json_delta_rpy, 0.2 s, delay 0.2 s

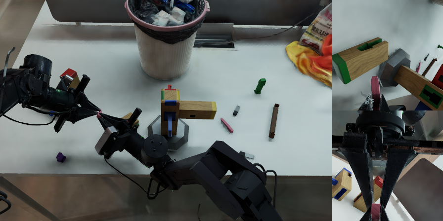R 388 202 125, 52 83 21, 55 -52 65, 7. L 410 225 123, 30 -62 -72, 54 -51 67, 7. Camera -2 12 716, 58 2 -81, 6 -100 2

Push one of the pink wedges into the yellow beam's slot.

{"right": {"position": {"x": -11.5, "y": -24.1, "z": 12.0}, "rotation": {"roll": -2.0, "pitch": -1.6, "yaw": 0.3}, "grip": 0.00}, "left": {"position": {"x": -3.3, "y": -6.6, "z": 2.3}, "rotation": {"roll": -1.4, "pitch": 0.5, "yaw": -0.8}, "grip": 0.38}}
